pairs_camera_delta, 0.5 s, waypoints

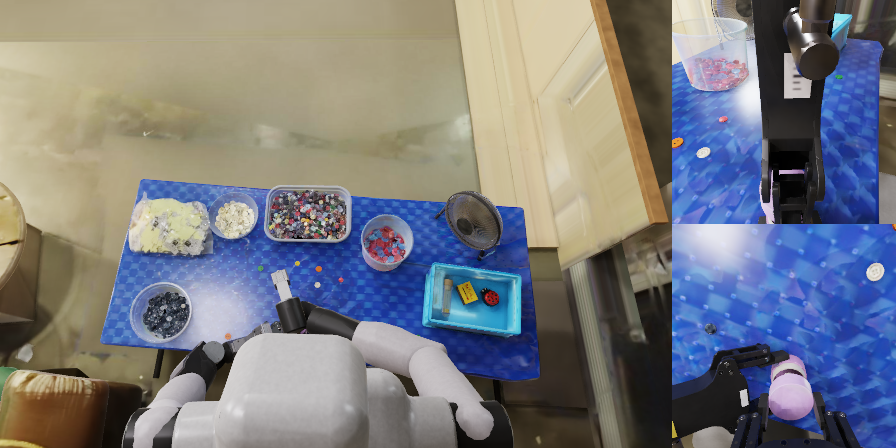R -108 297 1321, -1 34 94, 95 -29 12, 42. L -120 323 1373, 81 -12 57, 36 88 -32, 42. Camera 1419, 1 -34 -94

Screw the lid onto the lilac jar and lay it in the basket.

R: position x=-1 y=+0 z=+0 rotation rx=+0.6 ry=-0.1 rz=-0.1 grip=-42 | L: position x=+0 y=+0 z=+0 rotation rx=+0.2 ry=-0.3 rz=+0.2 grip=-42
